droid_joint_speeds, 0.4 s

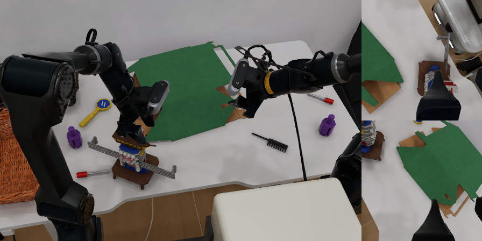R joints 39 74 -28 -49 5 17, 256 -115 258, 55 40 -73, 81 -45 37, 49. L joints -24 92 -52 -24 57 107, 209 126 220, -17 -32 -93, -86 50 -2, 50. Camera -399 157 989, 63 -12 -77, -19 -98 0

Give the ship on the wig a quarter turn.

[-0.43, -0.09, 0.18, -0.11, -0.17, -0.05, 0.50, -0.05, 0.10, -0.04, 0.02, 0.00, 0.00, 0.50]
